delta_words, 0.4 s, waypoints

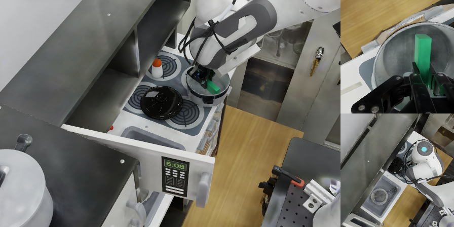R 103 922 782, 1 100 0, -78 0 -62, 15. Camera 1034, 0 81 59, 100 0 0

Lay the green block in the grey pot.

R left 1 down 22 ccw 1 close 12
